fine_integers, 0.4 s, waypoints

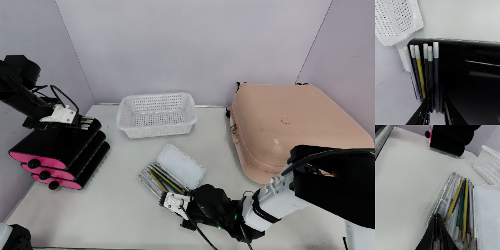R 171 52 26, 37 80 -47, 92 -24 31, 0. L 349 432 205, 39 -4 -92, -92 10 -39, 14. Camera -88 6 601, 75 0 -66, 2 -100 2
17079,5197,2587,-17619,-16382,-13264,0,34889,43200,20547,-18971,21192,-4283,1434

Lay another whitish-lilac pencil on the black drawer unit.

17085,5199,2587,-17623,-16379,-13263,0,31824,38868,26419,-22189,18494,-4618,1283
